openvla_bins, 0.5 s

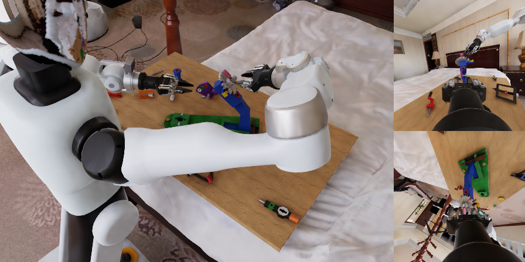R 145 -172 1069, -47 -11 88, -61 76 -23, 33. L -26 -160 1196, 98 16 -9, -18 75 -64, 29. Camera 1003, 0 -72 -70

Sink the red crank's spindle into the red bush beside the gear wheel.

152 156 106 169 138 184 85 120 127 125 201 134 129 75
